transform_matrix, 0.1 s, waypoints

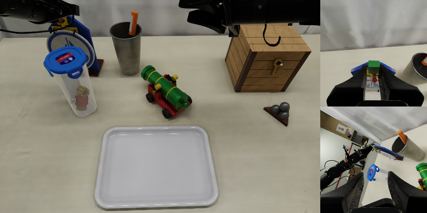R 417 -50 281, 39 88 -27, 34 -42 -84, 39. L 524 256 214, 82 -6 -57, -8 -100 -1, 17. Camera 20 10 484, 63 -1 -78, 1 -100 2
right matrix: 0.854 0.341 0.392 0.417 -0.237 -0.416 0.878 -0.050 0.463 -0.843 -0.275 0.281; gripper: 0.039
left matrix: 0.569 -0.078 0.818 0.524 -0.049 -0.997 -0.061 0.256 0.821 -0.006 -0.572 0.214; gripper: 0.017

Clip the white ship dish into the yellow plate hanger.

right matrix: 0.852 0.349 0.390 0.418 -0.230 -0.420 0.878 -0.050 0.470 -0.838 -0.278 0.281; gripper: 0.040
left matrix: 0.568 -0.084 0.819 0.527 -0.055 -0.996 -0.064 0.255 0.821 -0.009 -0.570 0.213; gripper: 0.000
